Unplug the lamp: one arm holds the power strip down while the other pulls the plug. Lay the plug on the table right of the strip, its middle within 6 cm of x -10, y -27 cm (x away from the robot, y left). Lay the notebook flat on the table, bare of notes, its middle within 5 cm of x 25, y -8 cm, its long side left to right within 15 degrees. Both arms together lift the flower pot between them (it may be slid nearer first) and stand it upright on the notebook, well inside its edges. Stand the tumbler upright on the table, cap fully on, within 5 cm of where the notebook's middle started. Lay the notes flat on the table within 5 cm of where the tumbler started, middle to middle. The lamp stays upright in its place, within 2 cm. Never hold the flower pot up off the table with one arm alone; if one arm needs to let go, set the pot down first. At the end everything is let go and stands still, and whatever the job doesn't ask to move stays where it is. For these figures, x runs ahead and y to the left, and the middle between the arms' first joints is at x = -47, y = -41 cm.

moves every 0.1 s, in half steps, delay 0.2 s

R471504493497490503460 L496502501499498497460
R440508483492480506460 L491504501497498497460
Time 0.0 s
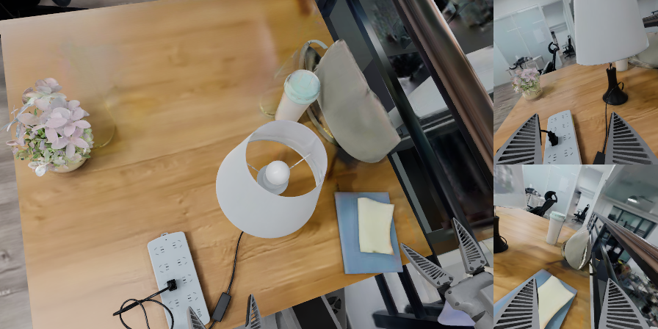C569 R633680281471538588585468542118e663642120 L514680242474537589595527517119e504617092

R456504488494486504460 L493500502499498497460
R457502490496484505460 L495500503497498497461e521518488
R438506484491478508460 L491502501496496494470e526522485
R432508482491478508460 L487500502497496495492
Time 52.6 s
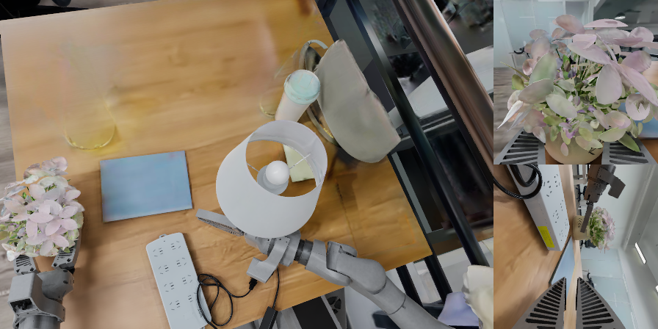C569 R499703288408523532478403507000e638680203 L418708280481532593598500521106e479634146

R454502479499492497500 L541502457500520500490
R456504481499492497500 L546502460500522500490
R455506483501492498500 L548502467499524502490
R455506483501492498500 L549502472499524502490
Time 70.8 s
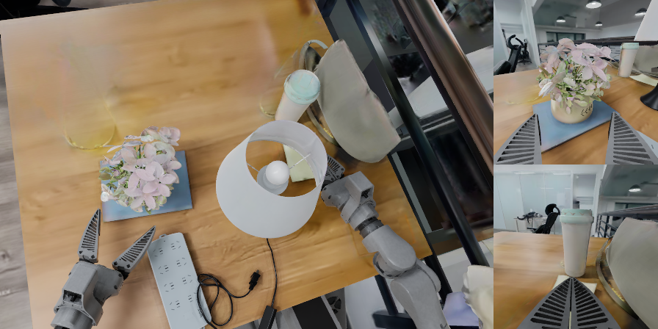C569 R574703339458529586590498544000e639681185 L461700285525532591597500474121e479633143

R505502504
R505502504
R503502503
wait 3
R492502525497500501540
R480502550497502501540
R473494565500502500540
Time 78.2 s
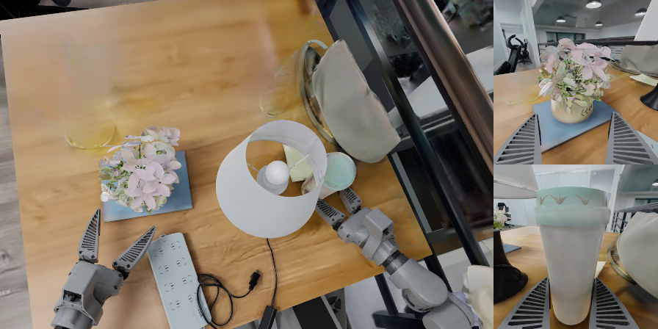C569 R579706317446532578582499557076e657681171 L461700285525532591597500474121e479633143

R485494565
R484494570
R491492548
R493492542
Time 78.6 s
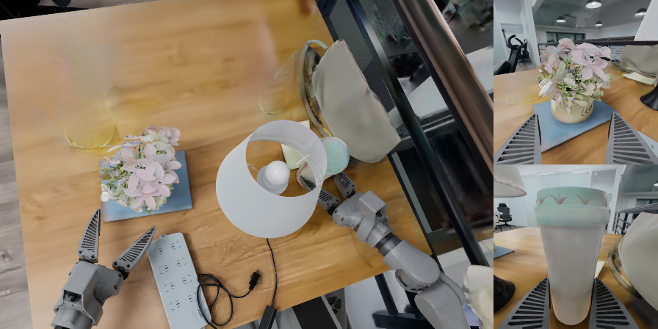C569 R575706328445531577581499558076e653683181 L461700285525532591597500474121e479633143

R490496543
R492494544
R496492532
R496492526
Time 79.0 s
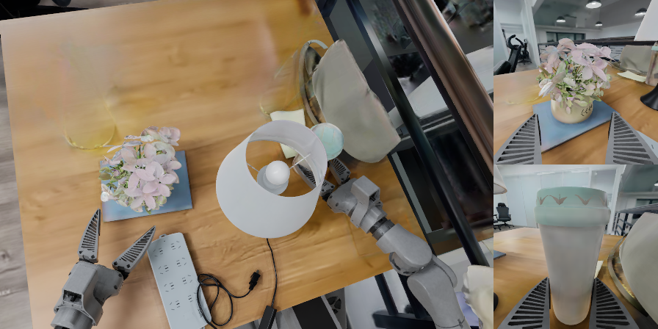C569 R573706335445532577581499558076e650683189 L461700285525532591597500474121e479633143

R496494524
R497496522
R498494518
R499492516
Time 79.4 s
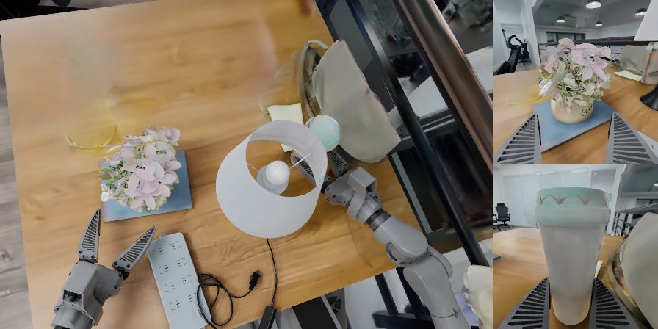C569 R572706339445532577581499558076e648683193 L461700285525532591597500474121e479633143

R499494516e486498510
R500494515e486498510
R501494515
R503494516
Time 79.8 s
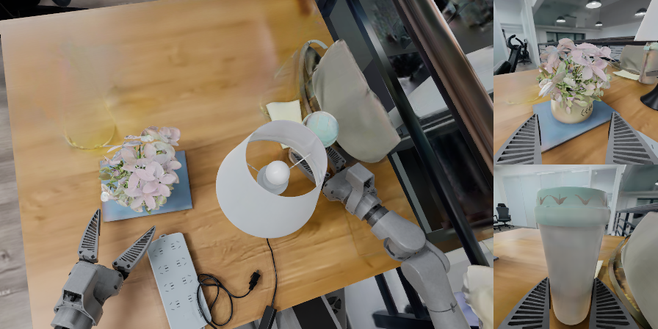C569 R570706342445532577581500558076e647683195 L461700285525532591597500474121e479633143

R505494512
R506494508
R506494506
R507494504
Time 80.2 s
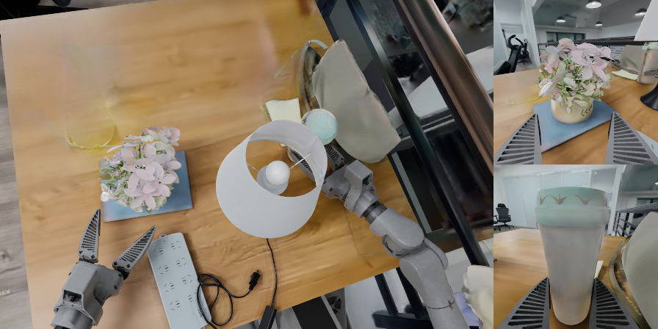C569 R570706343444532577581500558076e646682196 L461700285525532591597500474121e479633143

R505496504
R505496504
R505496504
R505496504
R505496504
R502496501
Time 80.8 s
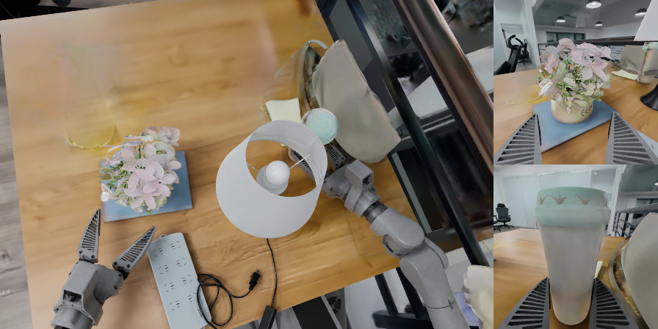C569 R570706343445531577581500558076e646682196 L461700285525532591597500474121e479633143

hold
hold
hold
hold
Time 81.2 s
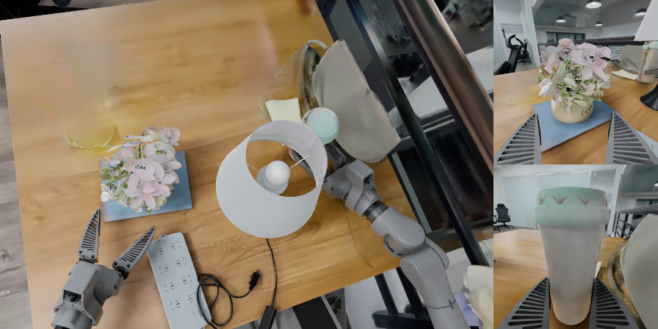C569 R571705343445531577581499558076e646683195 L461700285525532591597500474121e479633143

R511492474
R519482447
R525492430
R528504427
R528510427499504497490
R519510454
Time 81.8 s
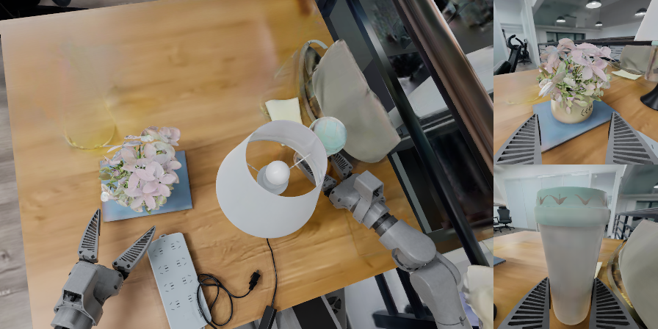C569 R574701332444530577581499559076e650683186 L461700285525532591597500474121e479633143

R513510447
R516504436
R520506425
R513506447
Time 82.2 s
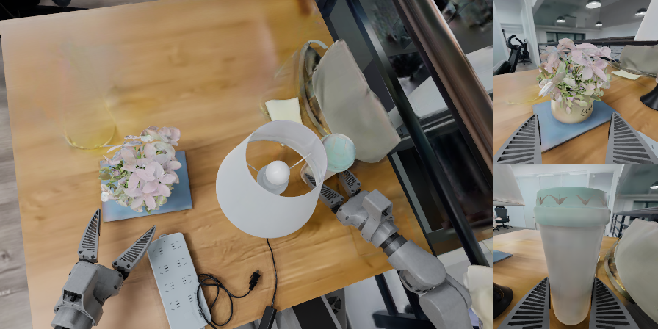C569 R578701323446530579582499557076e653682176 L461700285525532591597500474121e479633143

R515508448498502499490
R520502437
R525506424498502499490
R517508449
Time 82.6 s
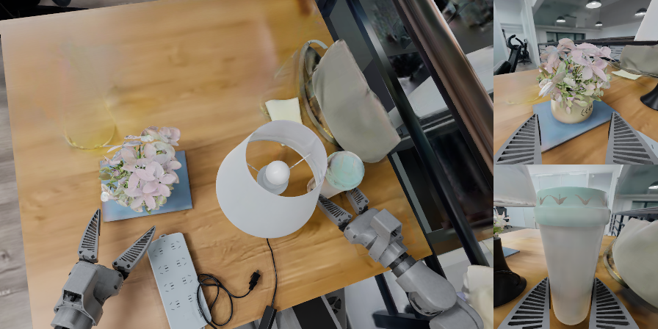C569 R583701311447531579583499556076e658679164 L461700285525532591597500474121e479633143

R527508456498504499490
R543504453500508500490
R556506444498510499490e513456422
R539508464498508499490e504468449
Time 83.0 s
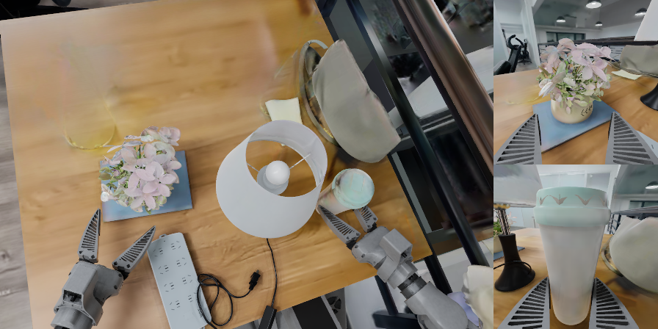C569 R588701301449531581584499553076e662674152 L461700285525532591597500474121e479633143

R542508474497510501490
R559506475499514502490
R571508470498516499490
R545510477498510499490
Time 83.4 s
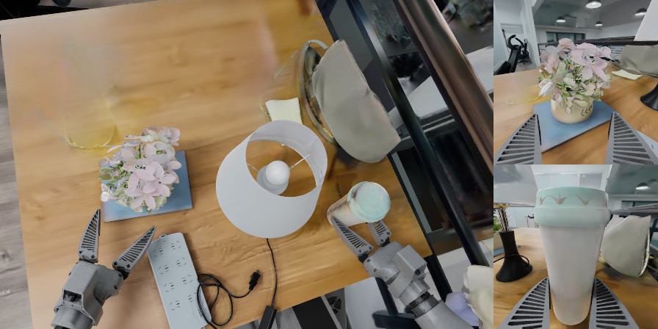C569 R599702295456531584588499547076e663667142 L461700285525532591597500474121e479633143

R539508483497508501490
R543506484499510502490
R541506484499510502490
R534506486497508501490
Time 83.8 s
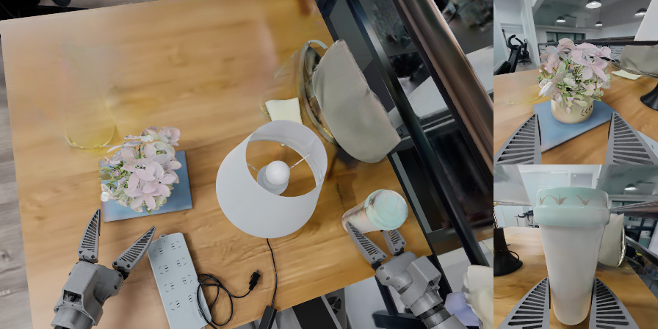C569 R608702292462531587591498541076e664662136 L461700285525532591597500474121e479633143

R529508488497506501490
R519502493
R512510495499504502490
R508514496
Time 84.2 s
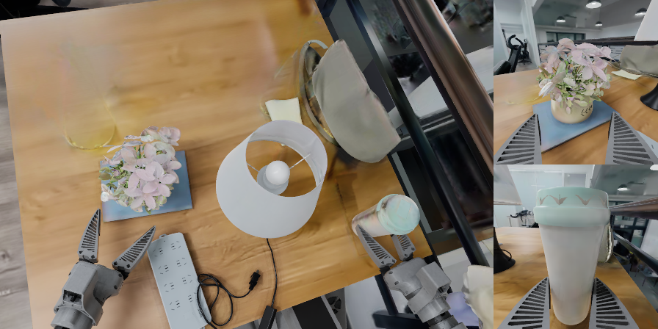C569 R613703290465531588593498537076e665659133 L461700285525532591597500474121e479633143

R506516496
R504514495
R506512496
R503512497
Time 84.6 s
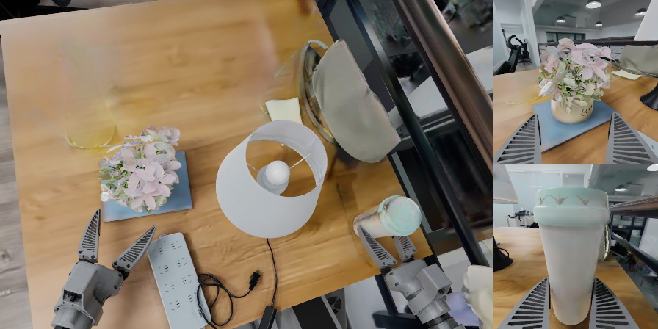C569 R615704290466531589593499536076e665658132 L461700285525532591597500474121e479633143

R501514498
R499512497
R498506499
R498506499
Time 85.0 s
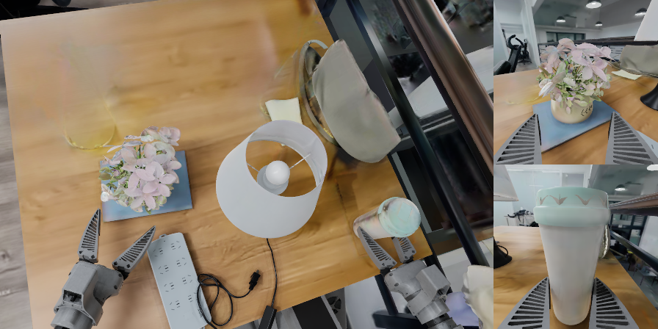C569 R615706289466531589593499536076e665658132 L461700285525532591597500474121e479633143

R499506497
R499506497
R499506497
R499506497
R499506497
R499506497
R501506498
R501504498
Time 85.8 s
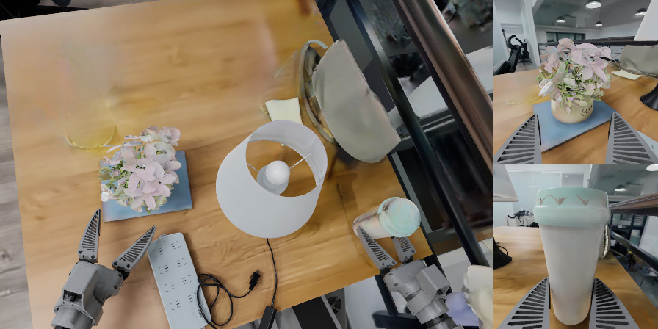C569 R615706289466530589593499536076e665658132 L461700285525532591597500474121e479633143

R501504498
R500504500
R500504500
R501504498498502499532
R501504498498502499532
R501504498498500499529
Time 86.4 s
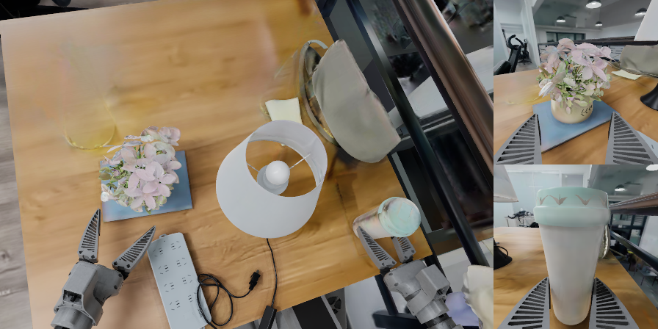C569 R615706289466531589593499536078e664658132 L461700285525532591597500474121e479633143

R498500499501500498506
hold
hold
hold
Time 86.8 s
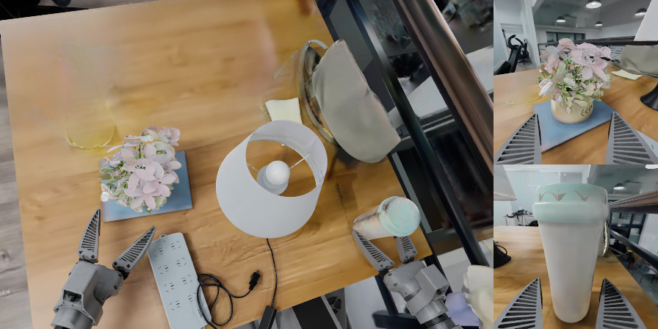C569 R615707289467531589594499535106e664658132 L461700285525532591597500474120e479633143

R509494473
R519488447
R523490436
R522494446
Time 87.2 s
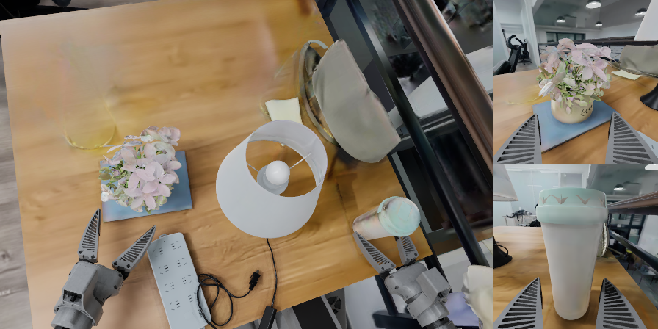C569 R617705285467531589594499535106e665654129 L461700285525532591597500474120e479633143

R519496456
R515496467
R512496475
R511496478
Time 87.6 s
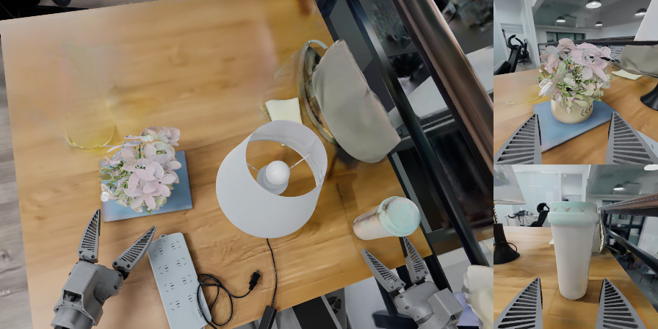C569 R619704276467531589594500535106e668645122 L461700285525532591597500474120e479633143

R510496482
R511496487
R510496489
R507496490
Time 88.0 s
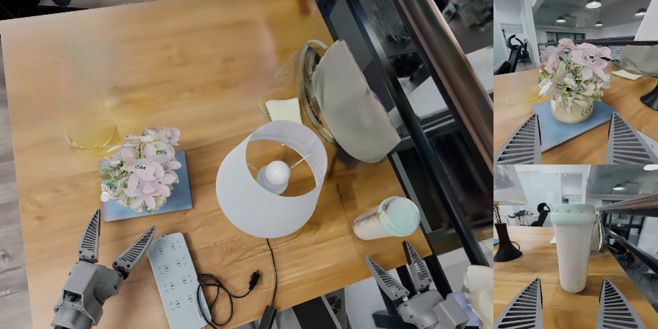C569 R621704272467531589594500535106e669641120 L461700285525532591597500474120e479633143

R507496490
R507496490
R507496492
R506498496
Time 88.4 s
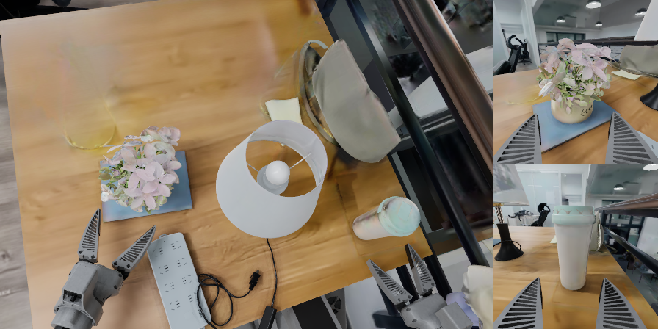C569 R622703270467531589594500535106e670639119 L461700285525532591597500474120e479633143

R504498499
R504498501
R504498501
R504498501
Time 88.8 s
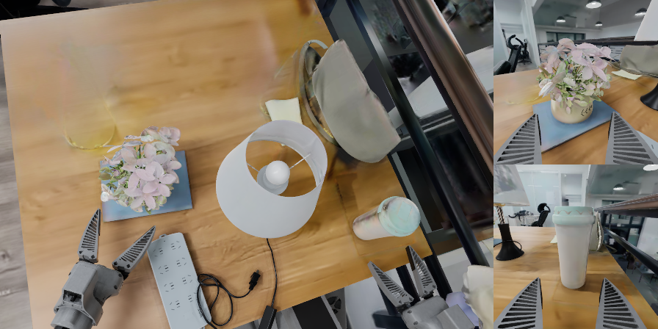C569 R622703269467531589594500535106e670638119 L461700285525532591597500474120e479633143

hold
hold
hold
hold
hold
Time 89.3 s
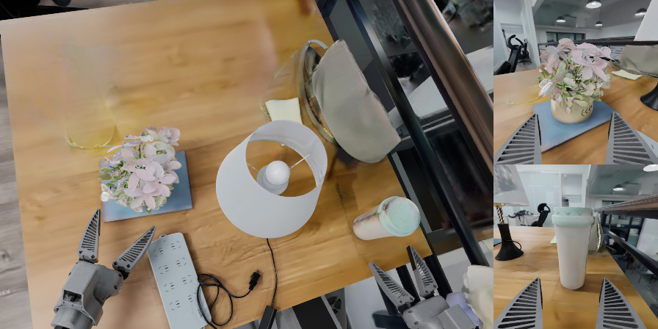C569 R622703269467531589594499535106e670638119 L461700285525532591597500474120e479633143

hold
hold
hold
hold
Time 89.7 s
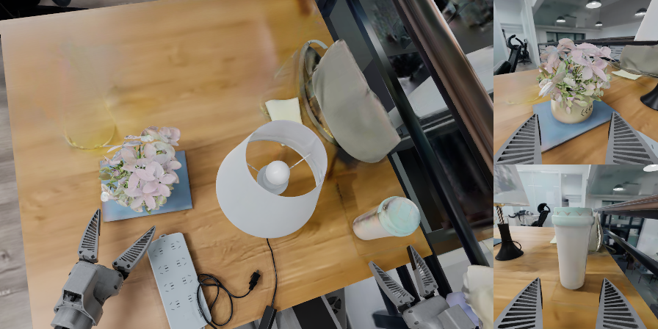C569 R622703269467531589594499535106e670638119 L461700285525532591597500474120e479633143

hold
hold
hold
hold
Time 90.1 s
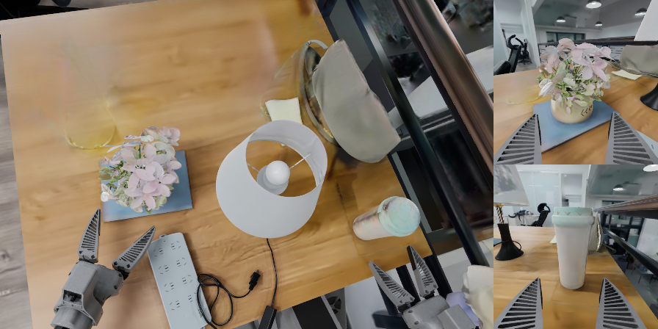C569 R622703269467531589594499535106e670638119 L461700285525532591597500474120e479633143

done
